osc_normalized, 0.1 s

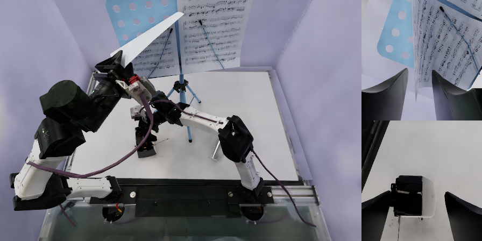R 247 183 152, -22 85 -48, 97 24 -1, 82. L 228 145 597, 87 -47 14, -11 -47 -88, 36. Camera -165 2 957, 51 0 -86, 0 -100 0

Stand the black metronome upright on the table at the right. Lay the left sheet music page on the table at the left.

[-0.001, 0.001, -0.003, 0.000, 0.000, 0.000, -0.78, 0.000, 0.000, 0.000, 0.000, 0.000, 0.000, 0.21]
